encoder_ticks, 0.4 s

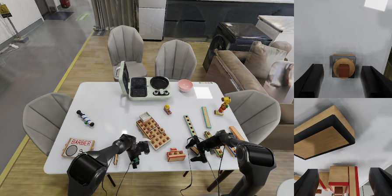R joints -12 104 -48 46 59 42, 267 -209 34, -4 61 -79, -100 -9 -1, 59. L joints -33 99 -52 -12 42 61, 249 114 32, 2 -14 -99, -99 -13 0, 44. Camera -74 79 875, 69 -4 -73, -3 -100 2
1906,3230,1503,2567,2716,2522,59,1669,3170,1454,1910,2531,2739,44

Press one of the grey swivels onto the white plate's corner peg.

1906,3230,1503,2567,2716,2522,59,1665,3170,1460,1911,2527,2741,0
